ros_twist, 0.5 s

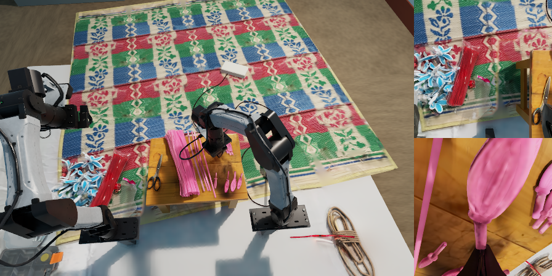R 256 -108 309, -14 -10 -98, 56 -83 0, 2. L 279 355 573, 46 0 -89, 1 -100 0, 98. Camera -174 -44 1186, 51 -2 -86, -7 -100 -1

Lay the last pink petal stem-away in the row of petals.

right_twist: {linear: {x: -0.043, y: 0.001, z: 0.003}, angular: {x: -0.11, y: -0.19, z: 0.36}}
right_gripper: {position: 0.000}
left_twist: {linear: {x: 0.000, y: 0.000, z: 0.000}, angular: {x: 0.00, y: 0.00, z: 0.00}}
left_gripper: {position: 0.098}
